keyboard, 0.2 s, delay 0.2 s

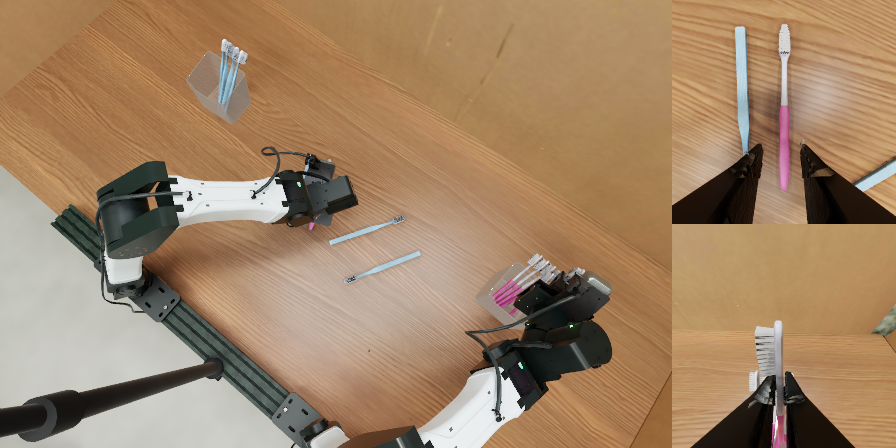R 403 730 94, 55 41 73, 80 -1 -60, 4. L -39 902 289, 8 93 37, 96 2 -26, 36. Camera 946, 1 97 26, 100 -1 0

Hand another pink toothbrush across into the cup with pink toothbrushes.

R> f6 s9 k1 e1 j4 x4
